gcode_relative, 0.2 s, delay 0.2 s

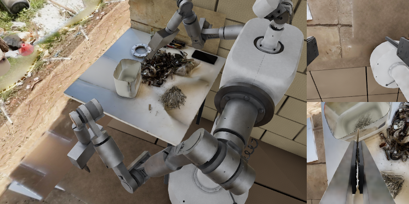R 499 -132 269, 43 22 -88, -9 -95 -29, 1. L 473 423 104, 0 -2 -100, 0 -100 2, 94. Camera 16 721 1096, 30 -55 -78, -88 -48 0

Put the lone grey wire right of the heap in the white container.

T1 G91 G1 X8.6 Y3.9 Z-1.2 A0.6 B0.8 C0.5 S0.0
